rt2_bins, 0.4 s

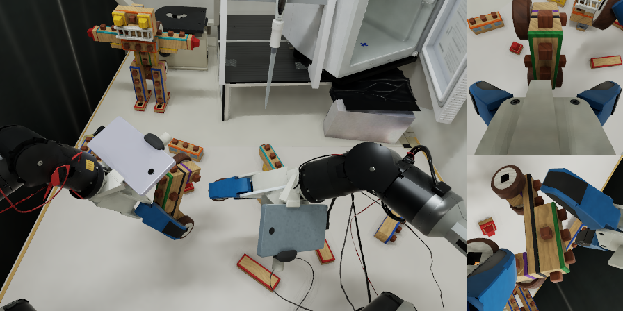R 214 -35 197, 30 63 -72, -34 77 54, 47. L 217 98 152, 37 -44 -82, -71 -70 6, 29. Camera -136 -16 705, 66 -5 -75, -3 -100 5

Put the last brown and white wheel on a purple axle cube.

0 122 124 123 123 118 140 249 122 118 126 137 123 110 255
